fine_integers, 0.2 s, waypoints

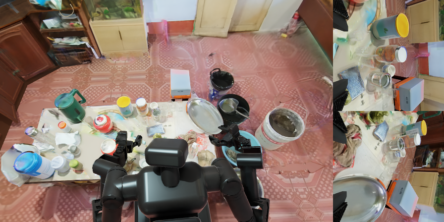R 334 -306 223, 67 51 -54, 59 -81 -2, 82. L 368 211 223, 80 -16 -58, -19 -98 1, 82. Camera -123 16 1335, 50 -3 -87, -10 -100 -2
33423,-30559,22275,-23866,-7711,-13022,8240,36774,21094,22251,26980,-2497,13900,8240

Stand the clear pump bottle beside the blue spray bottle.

31693,-29552,21864,-22587,-9186,-12627,8240,36774,21094,22251,26980,-2497,13900,8240
